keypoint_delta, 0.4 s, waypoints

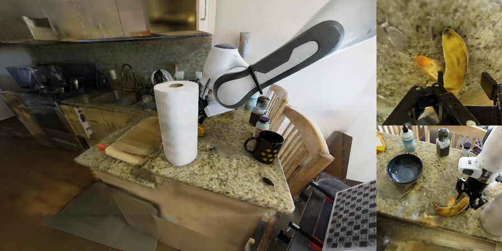R 30 322 539, -24 94 24, -84 -8 -53, 58. Camera 378, -1 53 85, 100 2 0

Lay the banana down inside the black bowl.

R491543515504501502496500497
